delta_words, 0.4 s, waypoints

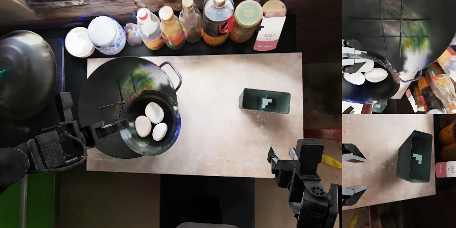R 227 722 -78, 1 88 47, 100 0 -1, 46. L -244 672 3, 58 76 28, 76 -63 14, 8. Camera 871, -14 99 5, 99 14 0

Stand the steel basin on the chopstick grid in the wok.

R right 0 open 1 L left 90 down 7 away 47 tipnear 1 ccw 1 tipleft 2 close 8
